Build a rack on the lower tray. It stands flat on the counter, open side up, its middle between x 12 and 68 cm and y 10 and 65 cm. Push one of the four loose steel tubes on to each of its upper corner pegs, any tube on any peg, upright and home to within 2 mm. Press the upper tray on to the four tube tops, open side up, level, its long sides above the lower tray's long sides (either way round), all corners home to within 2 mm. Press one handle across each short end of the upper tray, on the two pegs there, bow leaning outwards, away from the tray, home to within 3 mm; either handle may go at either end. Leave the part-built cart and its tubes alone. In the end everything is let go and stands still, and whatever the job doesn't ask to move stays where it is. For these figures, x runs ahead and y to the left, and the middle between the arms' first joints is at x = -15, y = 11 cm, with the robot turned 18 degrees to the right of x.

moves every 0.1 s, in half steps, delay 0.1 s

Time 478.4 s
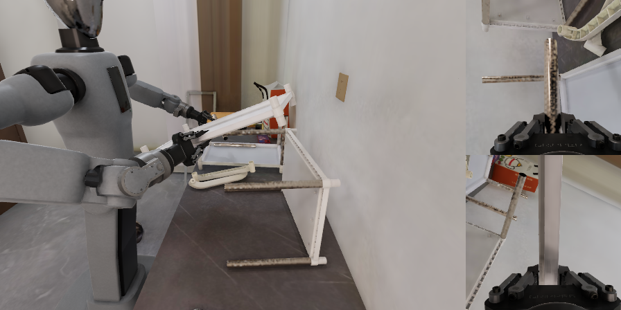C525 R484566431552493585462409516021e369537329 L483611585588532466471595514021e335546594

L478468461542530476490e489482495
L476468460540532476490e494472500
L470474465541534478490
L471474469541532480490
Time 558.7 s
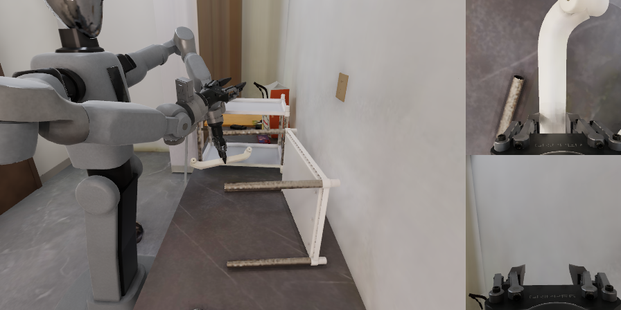C525 R505534472560476576580515442058e419529337 L490632525519598495464511593032e438506591

L522388502494512486490e420500549
L528390495494510484490e431506539
L534388489495510482490
L537388485495508482490
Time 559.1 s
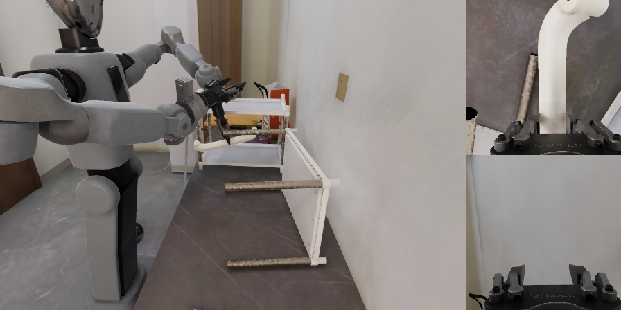C525 R505534472560476576580515442058e419529337 L496609525529595490473519595032e423505600

L542390484493504481490
L552396498493498481490
L561398511493492481490
L573410530490484483490
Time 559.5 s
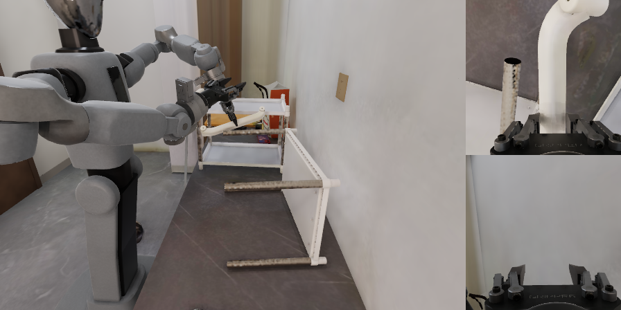C525 R505534472560476576580515442058e419529337 L505588523541590485477526594032e417504603

L578420542488478484490
L582436558485472488490
L584440563482472489490
L584448571480470490490
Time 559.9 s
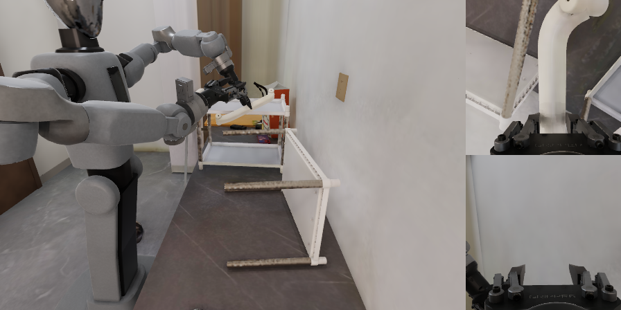C525 R505534472560476576580515442058e419529337 L521573532552584484466537587032e414505604

L586450573482468489490
L585456577482468491490
L583460577482468491490
L583462583480468490490
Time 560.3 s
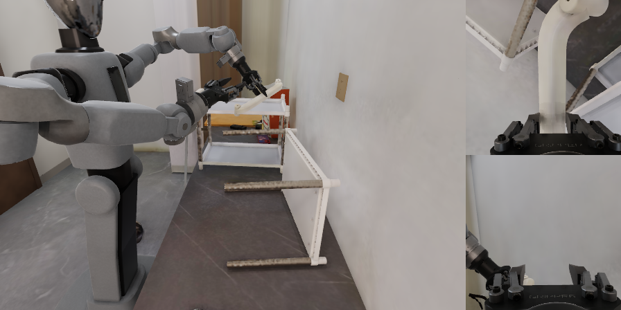C525 R505534472560476576580515442058e419529337 L538564547561578486452551572032e414505604

L581464582480468490490
L580464586480466490490
L580464584480468490490
L579470588480466488490
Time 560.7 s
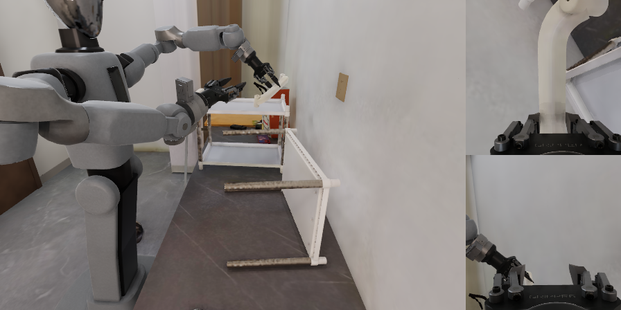C525 R505534472560476576580515442058e419529337 L555557563569572490442563551032e418505602

L581472591478464488490
L577486588474460489490
L577496590472456488490
L551524564479468492490
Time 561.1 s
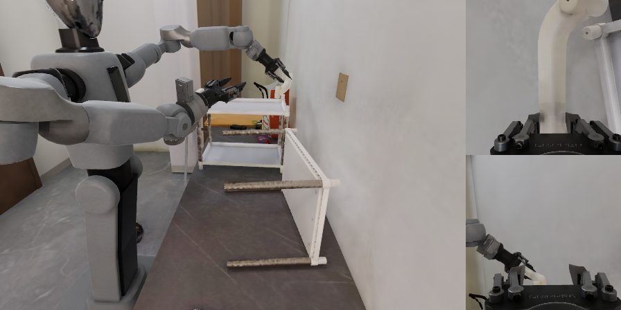C525 R505534472560476576580515442058e419529337 L571552580577564498438575522032e424504600

L529542539485478494490
L511544513492488498490
L501538504
L501518498
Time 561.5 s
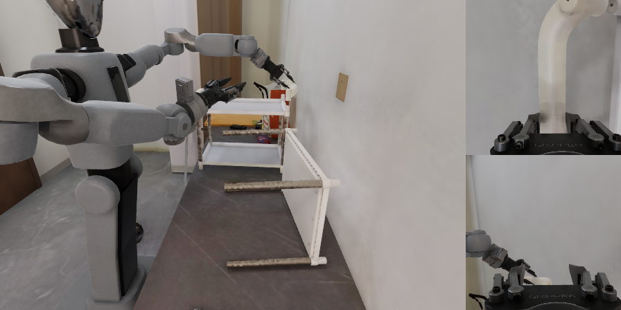C525 R505534472560476576580515442058e419529337 L577560587579561504438579506032e428507599

L498510499
L498500499
hold
L499506498498502499490
L497510497
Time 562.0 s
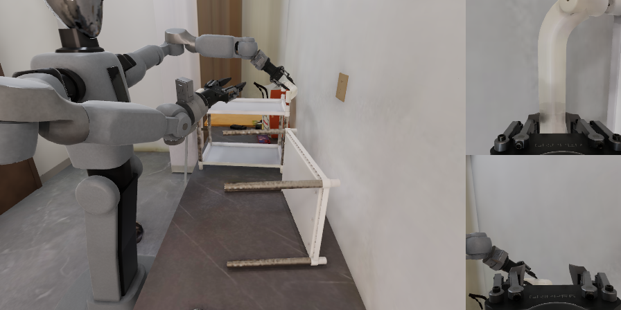C525 R505534472560476576580515442058e419529337 L577561587579561504438579506032e428508599

L497514497
L499512496
L499514498
L499514498
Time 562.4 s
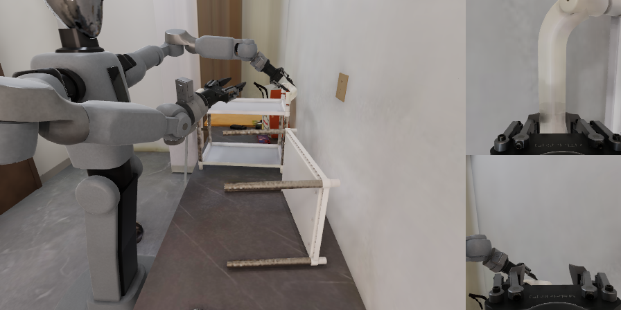C525 R505534472560476576580515442058e419529337 L577563587579561503439579506032e428508599

L496514499498500499490
L496514499
L498516499
L499514498
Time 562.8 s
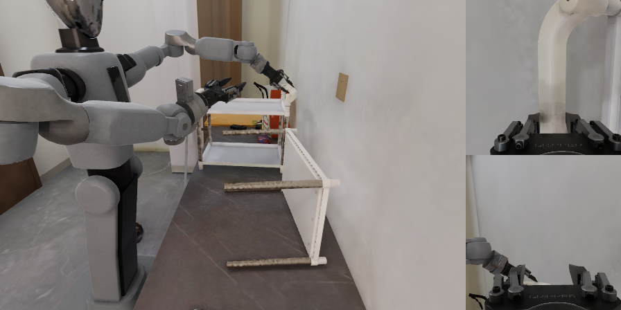C525 R505534472560476576580515442058e419529337 L577565587579561503439579506032e428509599

L497514497499502498490
L496516499
L496514499
L499510498
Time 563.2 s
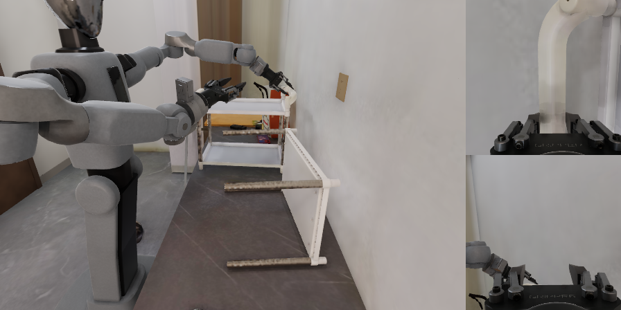C525 R505534472560476576580515442058e419529337 L577568587580560502440580506032e427510600

L499512498
L499516498
L498514499
L496518499
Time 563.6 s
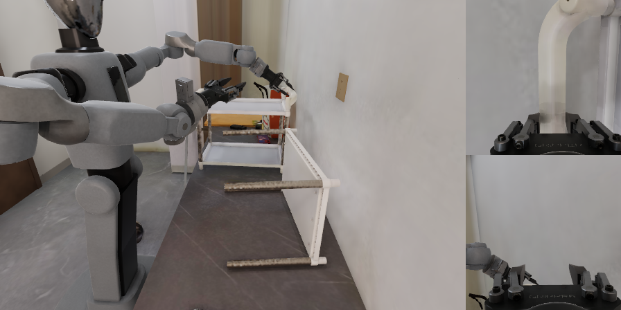C525 R505534472560476576580515442058e419529337 L577568586581559502441580506032e427511600

L496522499
L494524498
L494520500
L496510499
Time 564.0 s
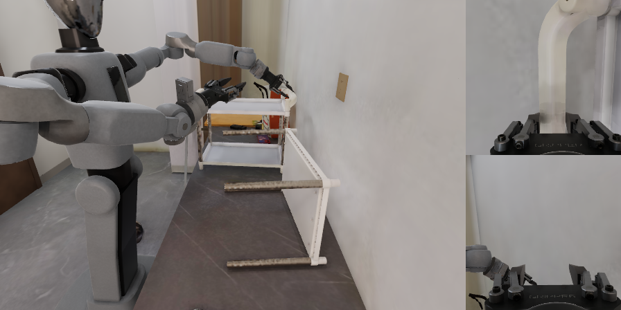C525 R505534472560476576580515442058e419529337 L577571586580559502441580506032e428511600

L496506499
L496506499
L496506499
L496506499
L496506499
L496506499
L498506499
L498506499
L498504501
L498504501
L498506499
L498506499
L498504501
L498504501
L498506499
L498506499
L498504499
L498504499
L498506499
L498506499
L498504499
L498504501
L498506501
L498506499
L496510501
L493516502
L491522502
L489528501
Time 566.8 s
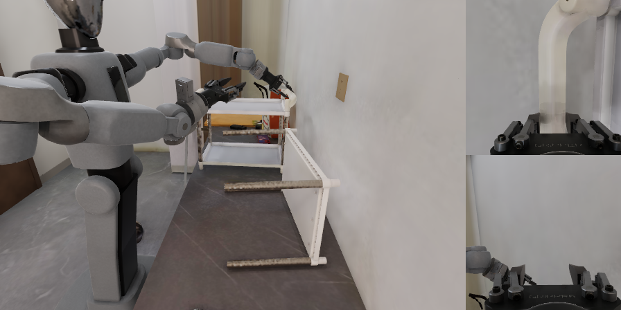C525 R505534472560476576580515442058e419529337 L577571586581559502441581506032e427512600

L487532503
L484538504
L484544504500500506490
L482548505502500507490
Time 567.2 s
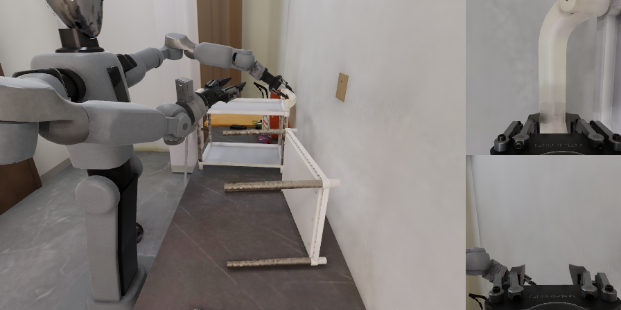C525 R505534472560476576580515442058e419529337 L577571586582557501443582506032e426512601

L478552504502498509490
L476558506501498511490
L476562506501500511490
L473566507501500511490
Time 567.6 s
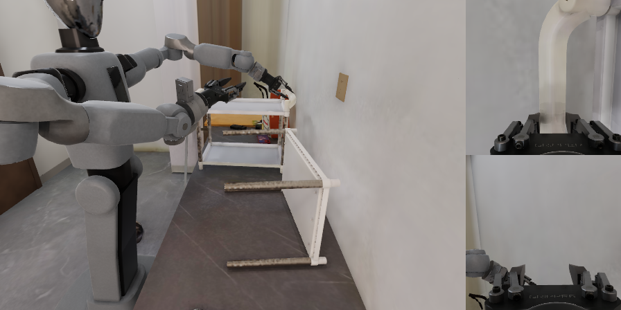C525 R505534472560476576580515442058e419529337 L577572586583556502444583506032e426513601

L473564507501500511490
L471570507501500513490
L471568507501500513490
L471568507501500513490
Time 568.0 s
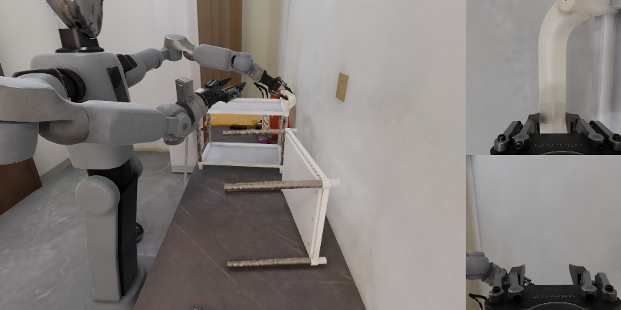C525 R505534472560476576580515442058e419529337 L576573586584555502445584506032e425514602

L471568507502500515490
L471568507502500515490
L471568507502500515490
L471568507502500515490
L471568507502500515490
L471568507502500515490
L480544505500500515490
L489520503500498515490
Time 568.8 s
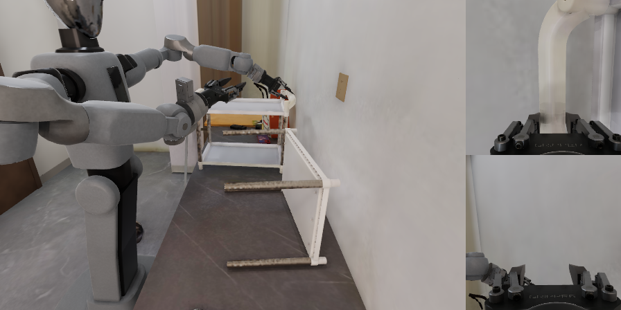C525 R505534472560476576580515442058e419529337 L576573586584554502446584506032e425514602

L493506502500498515490
L500492500502500509490
L499492502501500504515
L501494502499500502515
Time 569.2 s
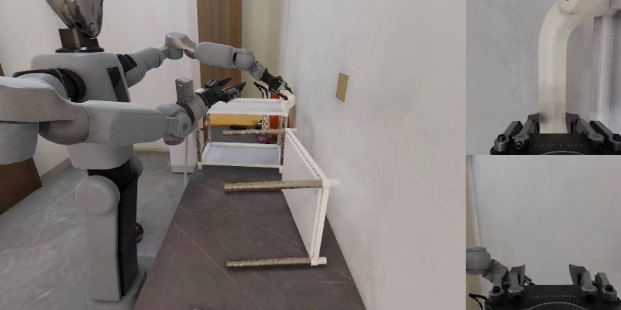C525 R505534472560476576580515442058e419529337 L576573586580560502440580506033e427512601

L504494501500500500513
L504494501
L504494501
L504494501
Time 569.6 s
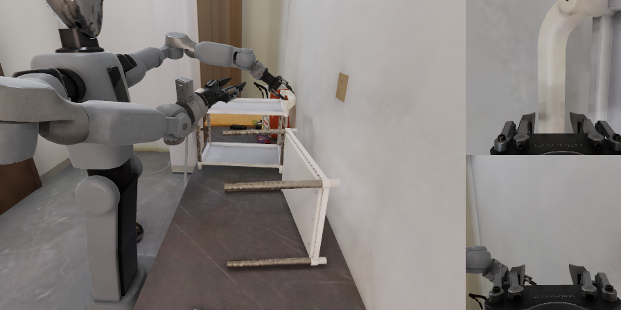C525 R505534472560476576580515442058e419529337 L576573586579561502439579506046e427512601

L504494501
L489484501
L475474501
L455460498
L443452495
L429440493
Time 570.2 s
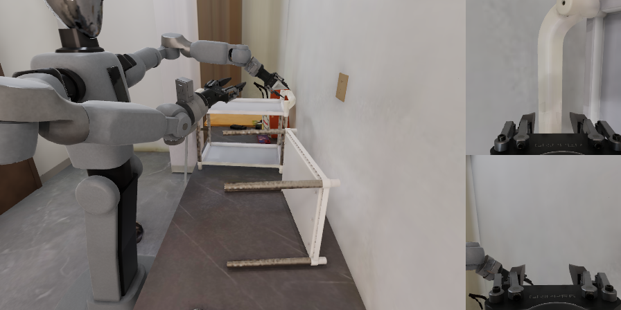C525 R505534472560476576580515442058e419529337 L568567587579561503439579506046e420513604

L419434494
L415428493
L415426493
L425432494
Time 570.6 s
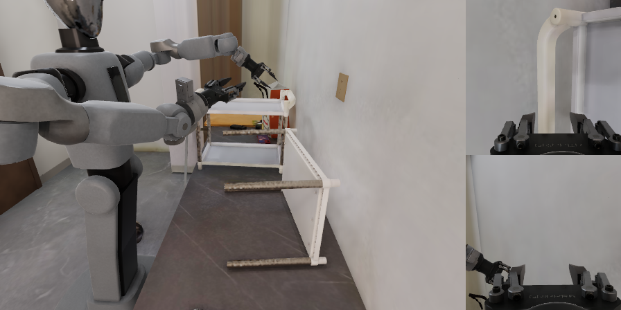C525 R505534472560476576580515442058e419529337 L551555588579562503438579506046e406521610

L435440495
L453454497
L468462497
L484478500
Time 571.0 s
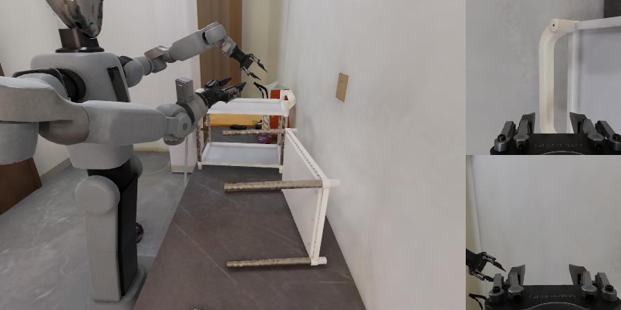C525 R505534472560476576580515442058e419529337 L539546588579561502439579506046e399530612

L496488499
L500494500
L500494500
L499494502
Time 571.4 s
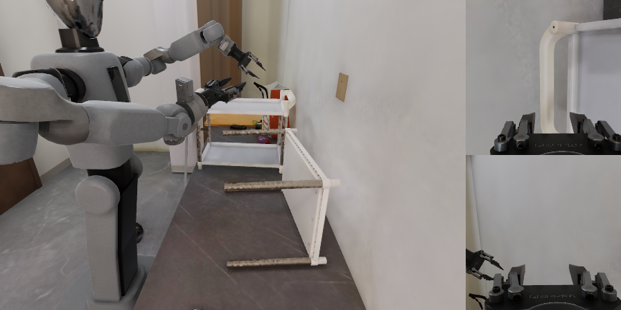C525 R505534472560476576580515442058e419529337 L537545587579561502439579506046e398532612

L501494502
L502494501
L502496501
L502496501
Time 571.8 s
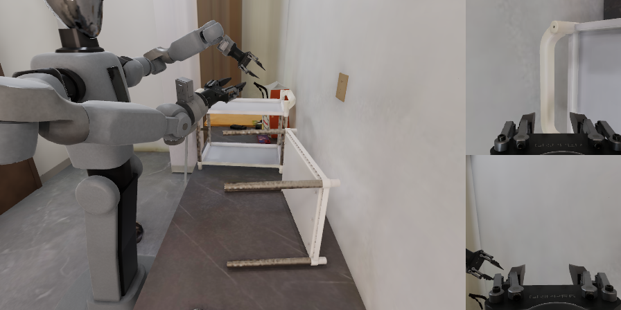C525 R505534472560476576580515442058e419529337 L537544587579561502439579506046e398532612

L502496501
L502496501
L502496501
hold
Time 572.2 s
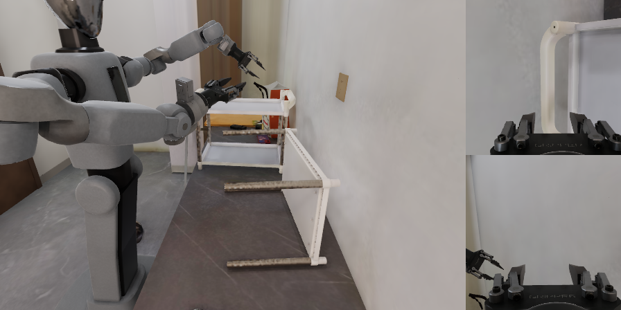C525 R505534472560476576580515442058e419529337 L537544587580561502439579506046e398532612

hold
hold
hold
hold
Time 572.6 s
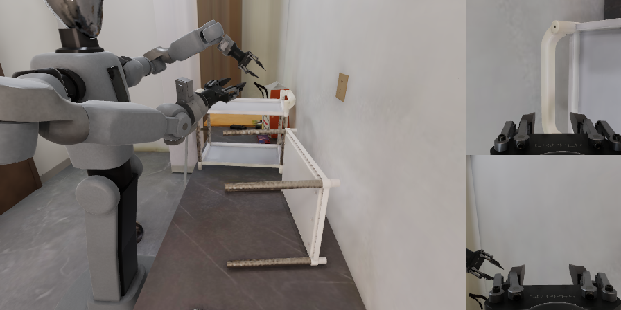C525 R505534472560476576580515442058e419529337 L537544587580560502440579506046e398532612

done
